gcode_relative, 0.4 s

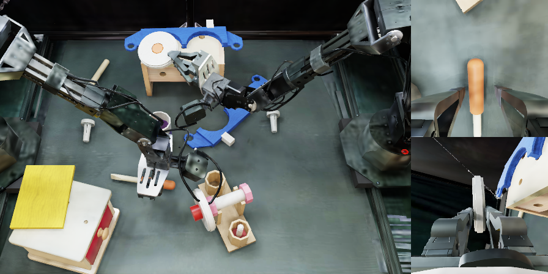R 153 37 193, 58 82 -2, 20 -16 -97, 16. L -76 82 17, 0 0 -100, -98 19 0, 41. Camera -500 -11 857, 55 -3 -84, -2 -100 2

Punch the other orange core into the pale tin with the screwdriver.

T1 G91 G1 X0.8 Y-0.6 Z-0.3 A-30.3 B-35.5 C10.3 S0.0
T2 G91 G1 X0.0 Y0.0 Z0.0 A0.0 B0.0 C0.0 S42.0
